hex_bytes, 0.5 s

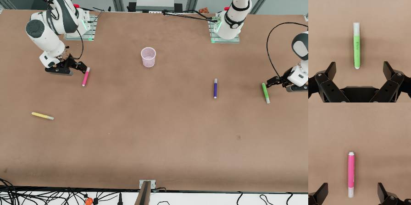R -448 834 470, 0 100 2, -99 0 12, 89. L 694 833 380, 1 100 1, -100 1 -3, 89. Camera 932, 0 95 32, 100 0 0

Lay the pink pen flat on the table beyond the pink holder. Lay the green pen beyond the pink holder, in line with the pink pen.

79C7D78AE7FA82580D0007D27828A07FD7FF7E2000
